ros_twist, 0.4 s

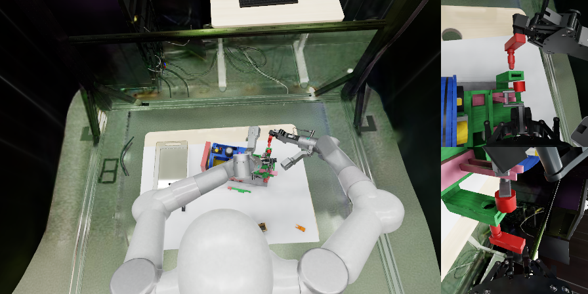R 592 -242 172, 54 73 -42, 11 43 90, 12. L 467 -203 166, 39 -51 -77, -21 -86 46, 12. Camera 30 4 1229, 43 -1 -90, -6 -100 -2

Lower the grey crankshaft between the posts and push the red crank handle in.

right_twist: {linear: {x: -0.001, y: 0.000, z: 0.000}, angular: {x: 0.00, y: 0.00, z: 0.00}}
right_gripper: {position: 0.000}
left_twist: {linear: {x: 0.010, y: -0.003, z: -0.009}, angular: {x: 0.00, y: 0.00, z: 0.00}}
left_gripper: {position: 0.000}
